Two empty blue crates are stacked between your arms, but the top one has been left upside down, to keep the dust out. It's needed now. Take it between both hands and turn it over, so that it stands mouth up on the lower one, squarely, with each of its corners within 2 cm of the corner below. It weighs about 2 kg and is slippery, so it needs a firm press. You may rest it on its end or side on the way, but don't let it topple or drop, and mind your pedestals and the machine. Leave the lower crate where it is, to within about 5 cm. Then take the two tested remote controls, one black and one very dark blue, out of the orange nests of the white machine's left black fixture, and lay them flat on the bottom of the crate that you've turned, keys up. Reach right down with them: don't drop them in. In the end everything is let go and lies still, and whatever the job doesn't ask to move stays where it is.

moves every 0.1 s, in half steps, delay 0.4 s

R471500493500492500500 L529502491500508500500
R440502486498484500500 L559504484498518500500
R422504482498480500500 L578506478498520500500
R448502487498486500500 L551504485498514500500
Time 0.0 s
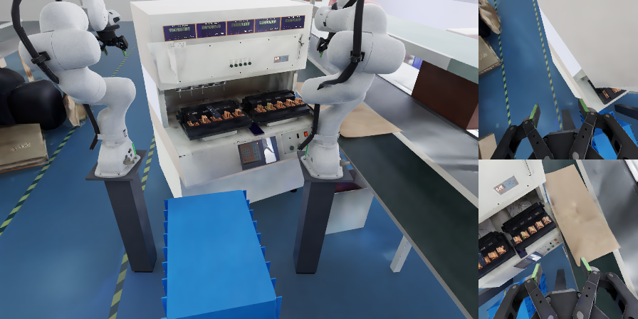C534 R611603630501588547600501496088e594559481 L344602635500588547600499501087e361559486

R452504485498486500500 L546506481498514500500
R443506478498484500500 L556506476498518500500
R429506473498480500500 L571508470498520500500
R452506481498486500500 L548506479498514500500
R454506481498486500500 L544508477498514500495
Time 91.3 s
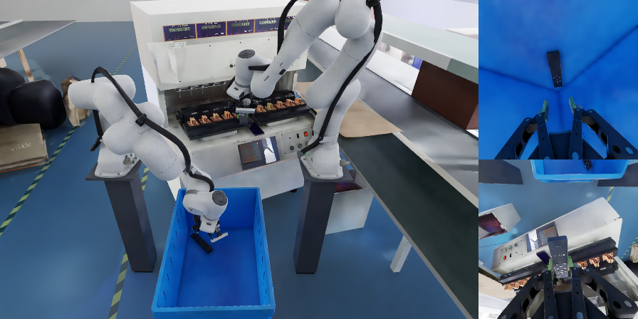C534 R502662583496595532401500489035e591535519 L451777510469588535426500433051e406622481

R498498476500508498490 L500424502
R499496486 L498444498e472462487
R498498482500508500490 L494452499e464474484
R499502474500512500490 L494448499500504500500
R498502466502512500490 L493424495
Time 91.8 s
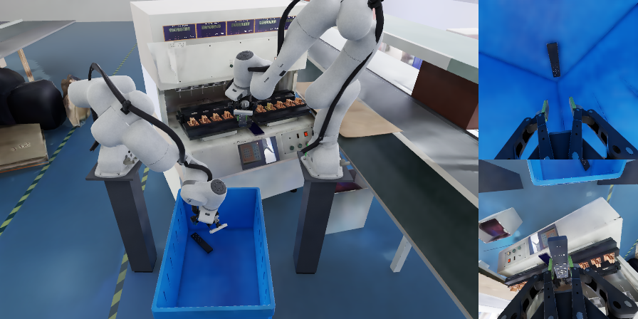C534 R502663579498595532400500495035e592536517 L450762510469588535426500433051e400610477

R498498480502508500490 L495446494
R500500478500508500490 L492454497500502500500
R499502470498514500490 L487450495
R496502458500516500490 L485424490500504498500
R497502472500510500490 L489444493
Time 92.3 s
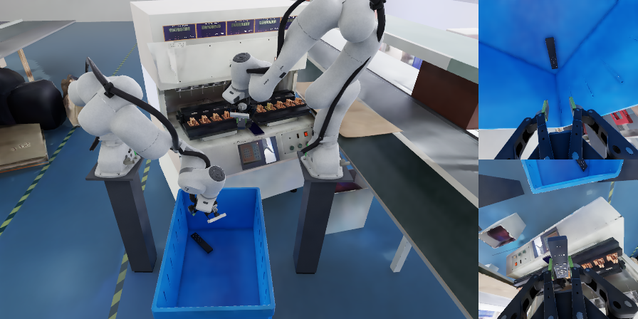C534 R501663574501594533400500504035e592537515 L449746509469588535425500434051e393598475

R497504470500510500490 L485456493502506500500
R496506462500516500490 L481452490502508500500
R494508446500520498490 L474430479500508500500
R497504468500512498490 L478448486
R496508466498514498490 L479462490502506500500
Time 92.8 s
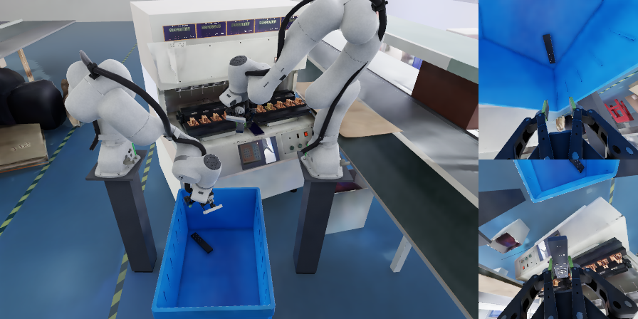C534 R501664566504595532401499514035e592537513 L446733507470588536423500436051e386586475

R495516452500522500490 L472460483502510500500
R491518435500524500490 L458440468500512500500
R494510460500514500490e485496512 L470456481500506500500
R496516464498514498490e480494520 L474468487500506500500
R497524452500522500490 L468468479500512500500
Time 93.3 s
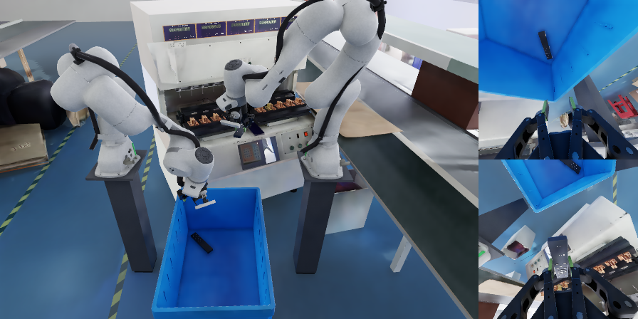C534 R500666556509595531404500530035e590538513 L441721504473588539419500442051e377576476

R493528436500524500490 L452452463500514500500
R496516460502514500490 L463464476500508498500
R494524464500516498490 L470474483500508500500
R495536456500520498490 L465474477500512500500
R494546440500522498490 L448462461500516500500
